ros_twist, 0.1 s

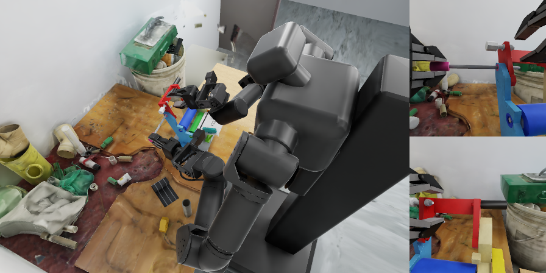R 436 -54 265, 90 11 -43, -42 -6 -90, 47. L 425 124 218, 98 -18 -12, -12 -1 -99, 18. Camera -1 540 1028, 25 -52 -82, -90 -44 0

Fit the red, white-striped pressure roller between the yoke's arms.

right_twist: {linear: {x: -0.058, y: -0.107, z: -0.009}, angular: {x: 0.02, y: 0.41, z: 0.31}}
right_gripper: {position: 0.070}
left_twist: {linear: {x: 0.000, y: 0.000, z: 0.000}, angular: {x: 0.00, y: 0.00, z: 0.00}}
left_gripper: {position: 0.000}
